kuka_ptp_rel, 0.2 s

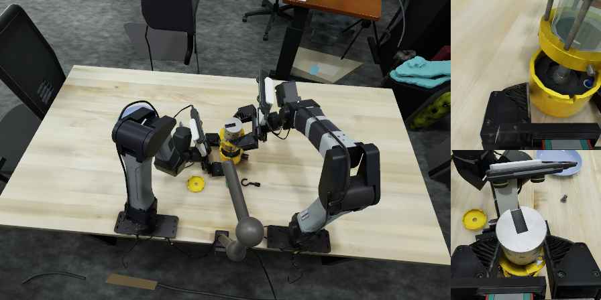R joints 15 90 65 -41 -59 -69, 285 -4 182, -2 88 -47, 99 8 10, 56. L joints -19 113 22 60 48 24, 290 2 21, 31 -89 -34, -94 -33 0, 84. Camera -170 -8 846, 50 3 -87, 9 -100 2

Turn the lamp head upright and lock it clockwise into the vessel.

R: PTP_REL {A1 -0.11, A2 2.19, A3 0.08, A4 0.22, A5 -0.11, A6 -0.14}
R: GRIP(15.2)
L: GRIP(75.6)
